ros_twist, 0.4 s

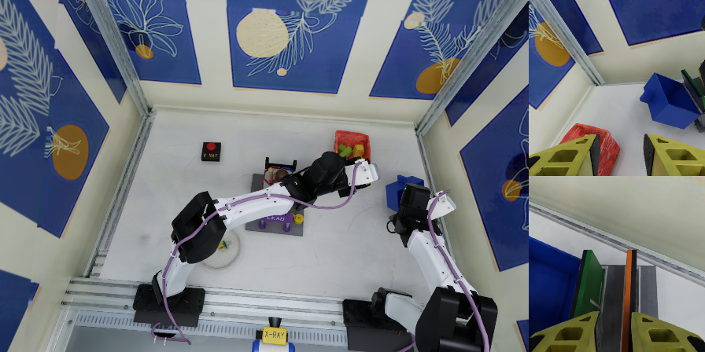R 285 -449 131, 45 -67 -59, -86 -49 -10, 18. L 336 -228 268, 48 -85 -24, -84 -36 -42, 29. Camera -119 40 946, 52 2 -85, 7 -100 2

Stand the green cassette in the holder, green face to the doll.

right_twist: {linear: {x: 0.047, y: -0.010, z: 0.039}, angular: {x: 0.59, y: 0.34, z: 0.00}}
right_gripper: {position: 0.017}
left_twist: {linear: {x: 0.000, y: 0.000, z: 0.000}, angular: {x: 0.00, y: 0.00, z: 0.00}}
left_gripper: {position: 0.028}
